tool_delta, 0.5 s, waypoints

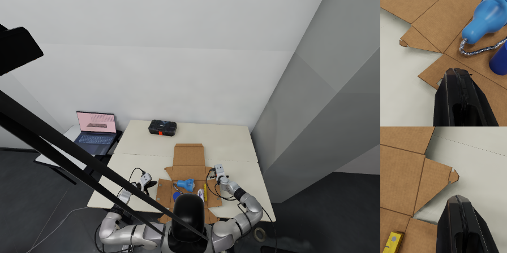R 179 945 460, -19 65 74, 96 -2 27, 0. L -215 896 368, 71 54 46, 56 -2 -83, 0. Camera 1034, 0 72 69, 100 0 0

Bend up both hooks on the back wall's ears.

R506524522478489522500 L498459537538490470500
